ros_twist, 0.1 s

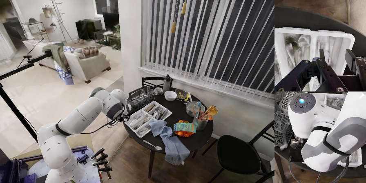R 517 423 112, 22 8 -97, -36 93 -1, 42. Camera 212 -518 1229, 33 72 -61, 91 -41 0

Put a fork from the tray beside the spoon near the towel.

twist: {linear: {x: 0.000, y: 0.000, z: 0.000}, angular: {x: 0.01, y: -0.03, z: 0.05}}
gripper: {position: 0.042}
